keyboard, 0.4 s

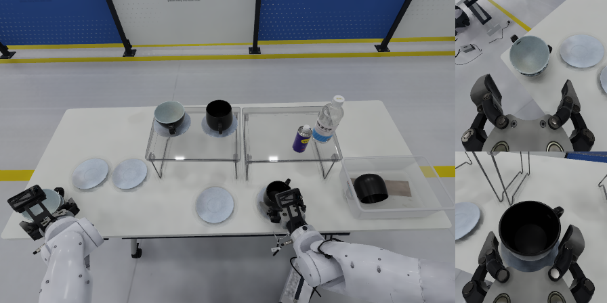R 151 727 323, -31 32 90, 95 0 32, 119. L -534 656 244, -74 46 48, 62 20 76, 119. Camera 780, -2 82 57, 100 2 0

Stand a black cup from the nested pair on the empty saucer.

R> d6 r8 s18 L> a14 f8 w8 i1 l1
